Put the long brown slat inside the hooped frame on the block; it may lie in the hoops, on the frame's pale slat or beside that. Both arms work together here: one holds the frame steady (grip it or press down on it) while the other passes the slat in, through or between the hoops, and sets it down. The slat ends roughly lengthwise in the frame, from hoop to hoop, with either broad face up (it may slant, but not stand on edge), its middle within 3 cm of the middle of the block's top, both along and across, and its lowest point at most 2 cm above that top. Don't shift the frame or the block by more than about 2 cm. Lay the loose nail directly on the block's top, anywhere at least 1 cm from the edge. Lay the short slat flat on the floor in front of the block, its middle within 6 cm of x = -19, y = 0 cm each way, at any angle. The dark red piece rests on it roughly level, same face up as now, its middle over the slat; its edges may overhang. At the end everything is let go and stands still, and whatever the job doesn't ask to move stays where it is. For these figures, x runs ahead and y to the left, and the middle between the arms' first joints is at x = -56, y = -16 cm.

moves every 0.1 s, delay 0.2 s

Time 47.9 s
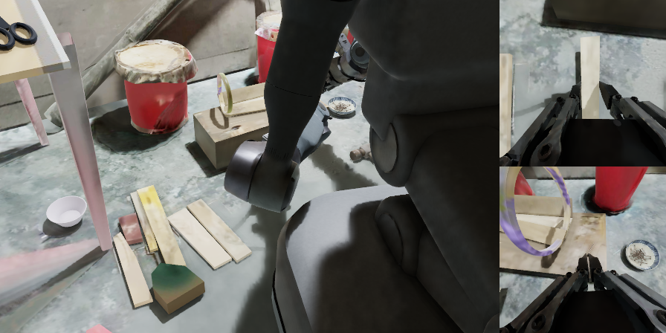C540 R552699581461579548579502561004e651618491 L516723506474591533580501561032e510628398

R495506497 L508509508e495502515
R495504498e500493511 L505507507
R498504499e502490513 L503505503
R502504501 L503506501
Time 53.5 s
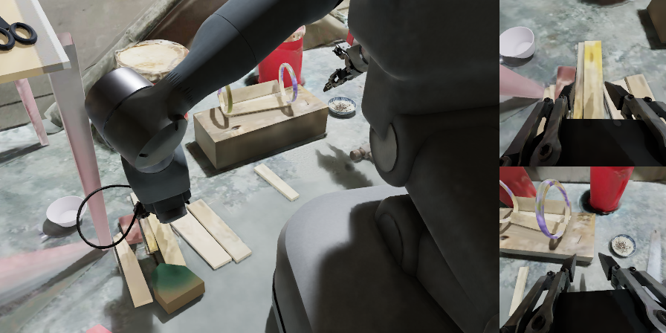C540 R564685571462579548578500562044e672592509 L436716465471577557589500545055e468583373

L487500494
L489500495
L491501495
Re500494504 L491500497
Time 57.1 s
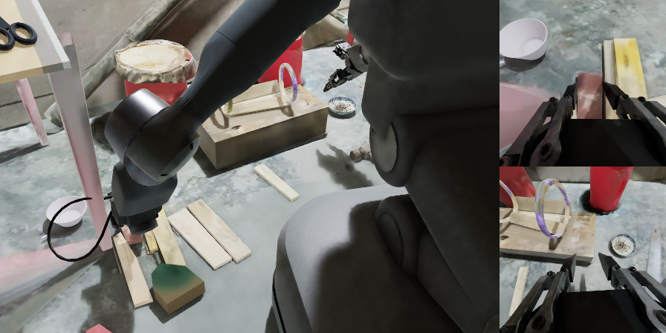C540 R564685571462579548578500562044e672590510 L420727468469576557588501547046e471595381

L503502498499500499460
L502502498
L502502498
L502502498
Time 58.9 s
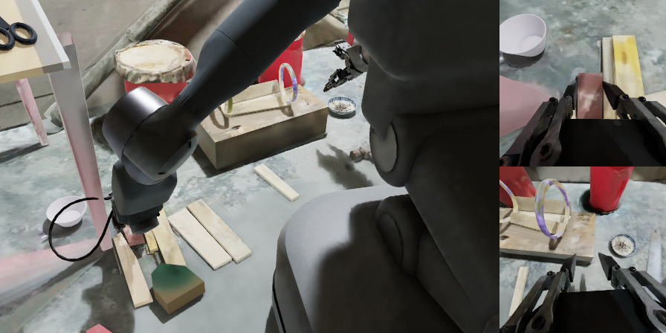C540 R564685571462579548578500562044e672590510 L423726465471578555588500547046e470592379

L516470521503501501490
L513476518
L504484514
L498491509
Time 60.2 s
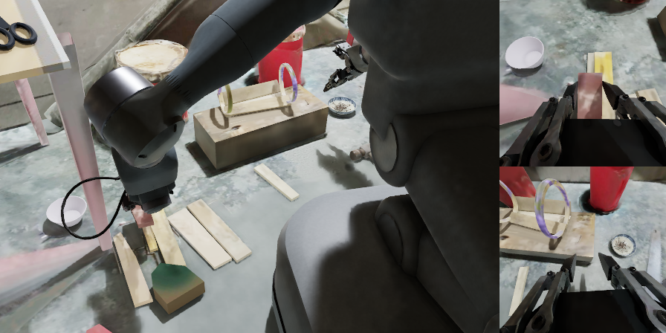C540 R564685571462579548578500562044e672590510 L429714472470577557588500547046e467584376

hold
hold
hold
L513501506
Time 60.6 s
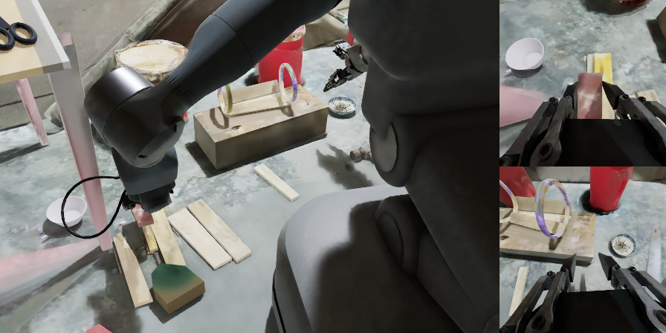C540 R564685571462579548578500562044e672590510 L429714472470577557588500547046e467585376

L527502513500498500490
L527502512
L528502513501499499490
L528502514500498500490
L540503519500498498490
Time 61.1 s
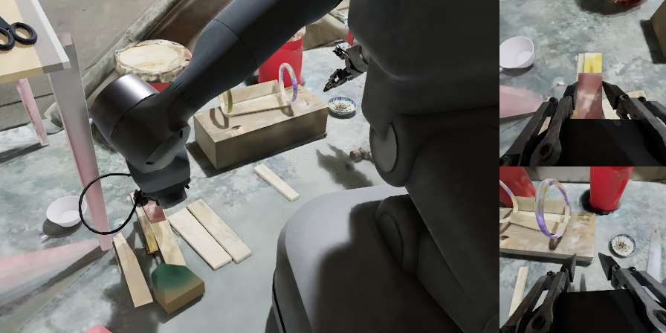C540 R564685571462579548578500562044e672590510 L435714476467576556587502549046e469588375

L528501514
L527500515501499499490
L530502514
L540502518501498499490
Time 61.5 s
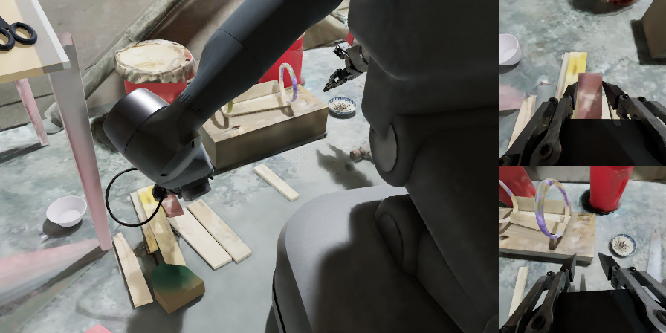C540 R564685571462579548578500562044e672590510 L446715481466577554585501552046e473593376

L527501513e516517500
L528501515501499499490e516518501
L529501516500498500490
L537501520500498499490
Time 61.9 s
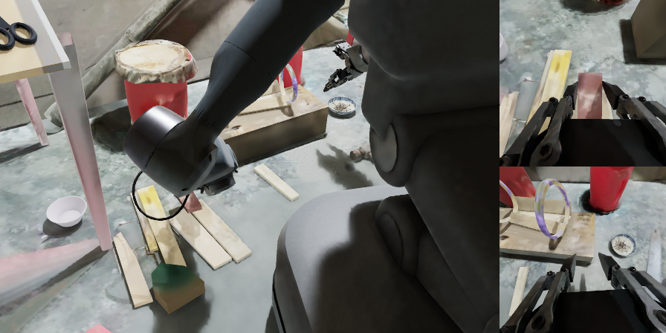C540 R564685571462579548579500562044e672590510 L457716487464576554584501554046e479600377

L527501514
L527500514501499499490
L530501515500498500490
L539502518501498499490
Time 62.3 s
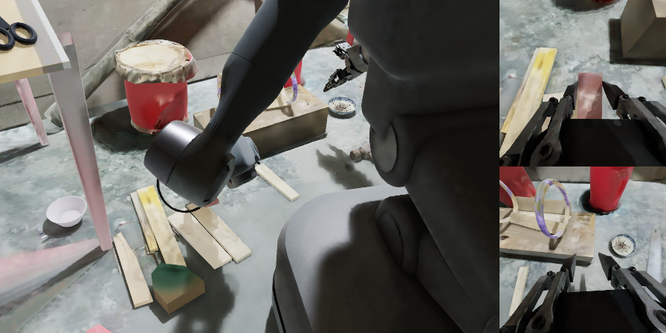C540 R564685571462579548579500562044e672590510 L468716492462576552582501557046e485607379

L527501514
L526501513500499499490
L529501515500498500490
L537502519501498499490e529521511
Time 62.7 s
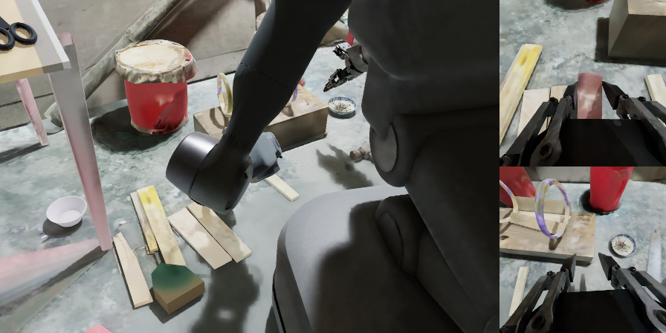C540 R564685571462579548579500562044e672590510 L479717498461576551581501559046e492614382

L527502512e522515507
L524502511500498499490
L527503513499497500490
L537503518
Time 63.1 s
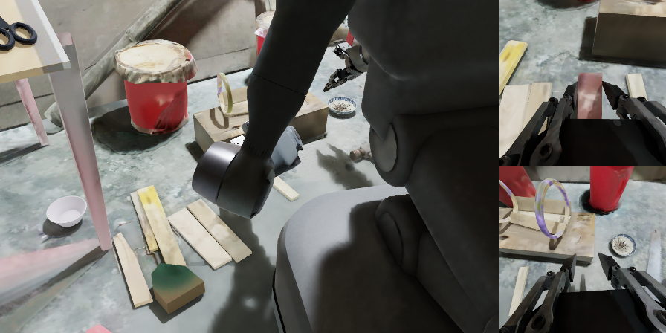C540 R564685571462579548579500562044e672590510 L490717504460576551579501562046e500620386

L526502512
L524502511500498500490
L528504513
L536503517500498499490
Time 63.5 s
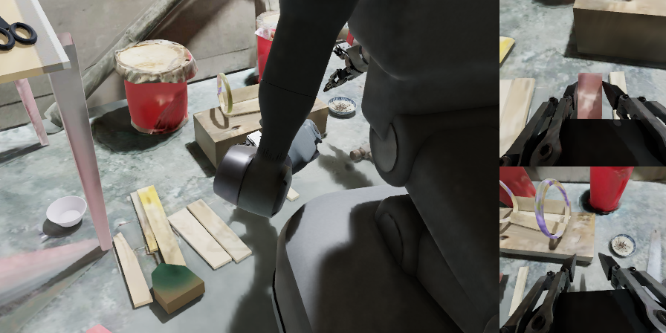C540 R564685571462579548579500562044e672590510 L500718509458576549577501564046e508625392

L524502512
L519505509
L515509507e500504515
L515509506e496504516
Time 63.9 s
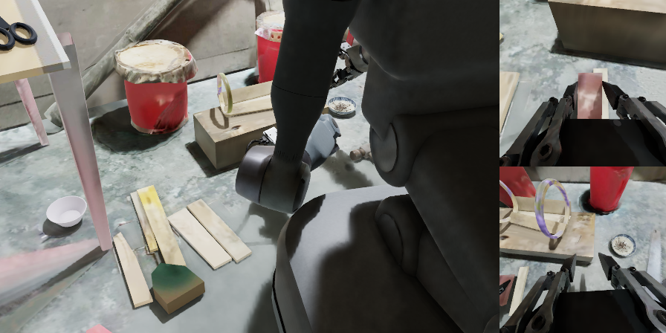C540 R564685571462579548579500562044e672590510 L511719515458577549576500565046e514629398

L511506506
L508506503
L507505502
L506505502e494501510
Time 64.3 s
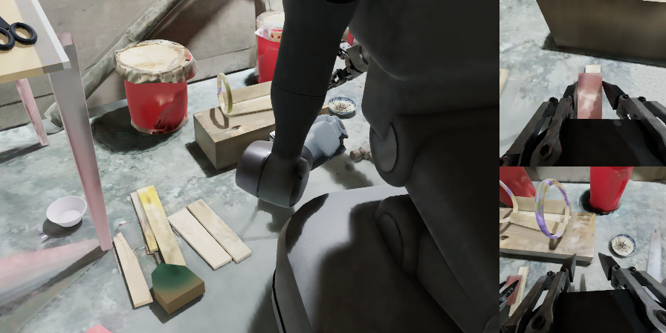C540 R564685571462579548579500562044e672590510 L515722517458577548576500565046e514630402

L504506502e491501511
L502507501
L502508500
L502505500
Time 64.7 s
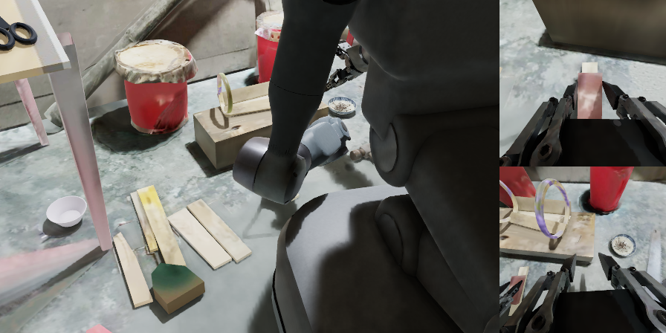C540 R564685571462579548579500562044e672590510 L516724517458577549576500565046e513630405

L503502500e498500504
L503502500
L503502500
L503502500
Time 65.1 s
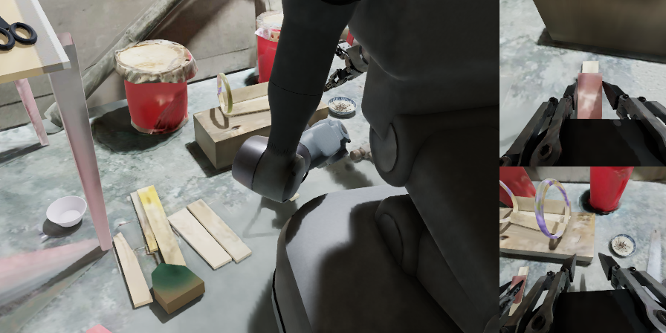C540 R564685571462579548579500562044e672590510 L516725517457576548575500566046e512630406

L503502499
L503502499
L503502499
L503502499
L502501499
L502501499
L503501499
L503501499
L502501500500500500516
L502501500500500500516
L502501499500500500514
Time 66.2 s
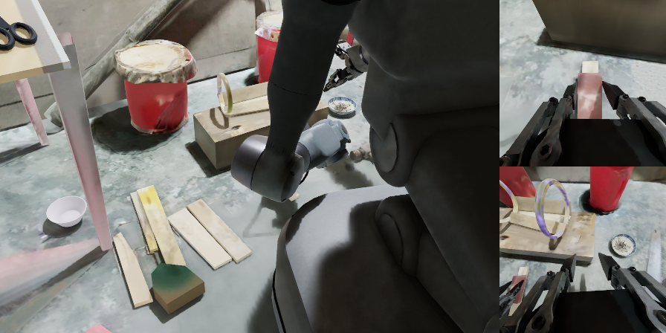C540 R564685571462579548579500562044e672590510 L516725518457576549576500566047e512630406

L498499500500499500505
L498499501
L498499501
hold
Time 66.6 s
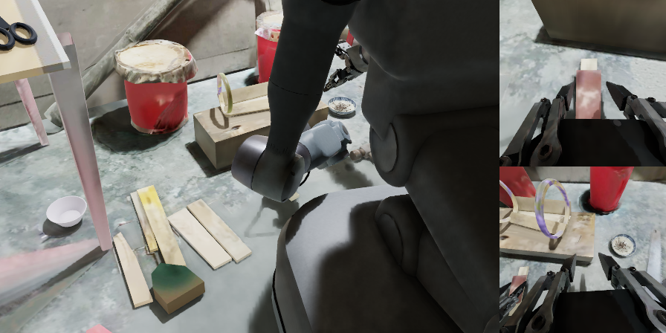C540 R564685571462579548579500562044e672590510 L517726517458577548576500566061e512630405

L503487496
L508475491
L515464485
L519460480
L519466482
L516473486e495495488
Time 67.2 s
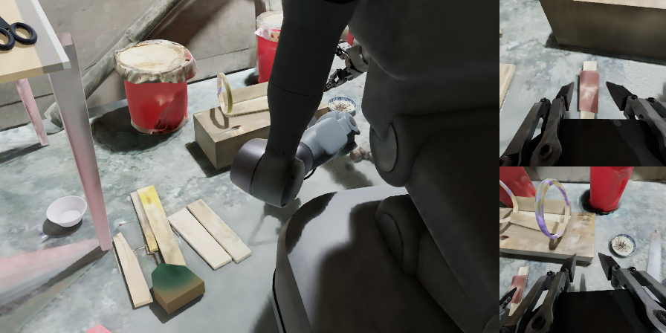C540 R564685571462579548579500562044e672590510 L521713511457577547575501566061e512629400

L508485492e494497495
L504495498
hold
hold
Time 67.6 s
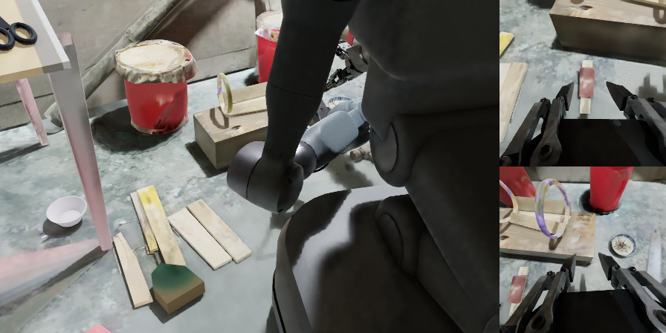C540 R564685571462579548579500562044e672590510 L525706508458577548575500566061e511628396

hold
hold
hold
hold
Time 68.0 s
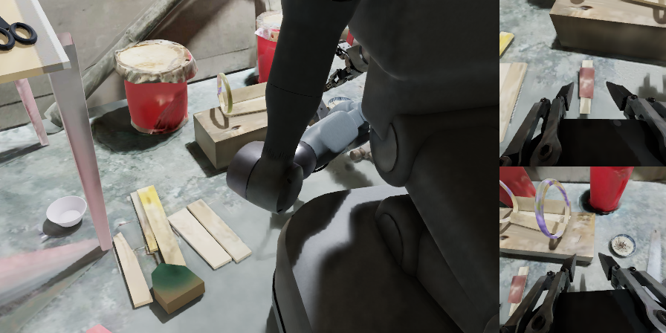C540 R564685571462579548579500562044e672590510 L525706508458577548575500566061e510627396

hold
hold
hold
hold
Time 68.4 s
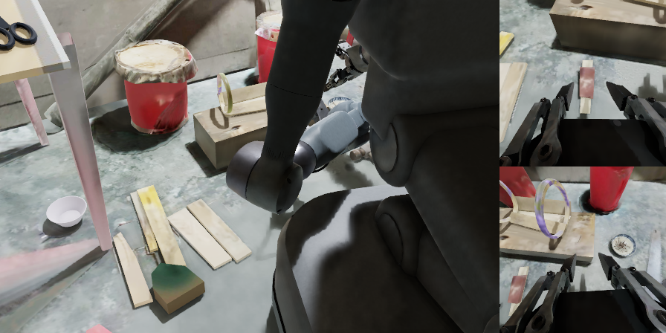C540 R564685571462579548579500562044e672590510 L525706508458577548575500566061e510627396

hold
hold
hold
hold
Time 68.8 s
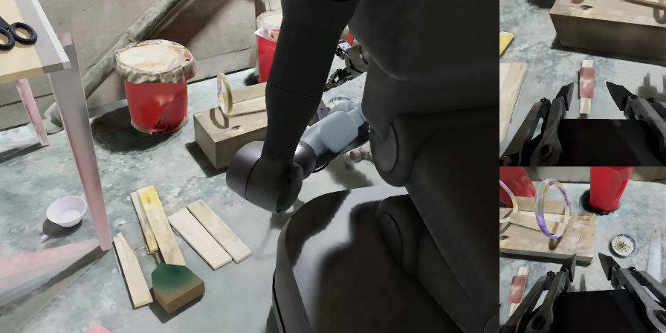C540 R564685571462579548579500562044e672590510 L525706508458577548575500566061e510627396

done
